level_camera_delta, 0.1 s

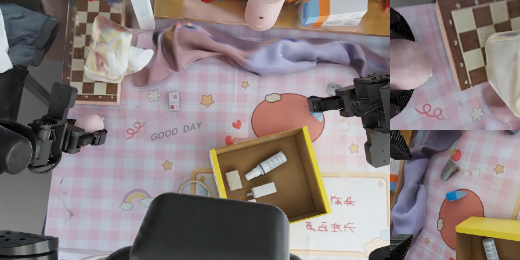R 315 1062 253, -8 95 30, -96 1 -26, 105. L -271 1227 199, 24 93 28, 93 -14 -33, 66. Camera 1263, 0 99 16, 100 0 0

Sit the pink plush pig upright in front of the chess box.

R500500500500500500499 L500500500500500500492
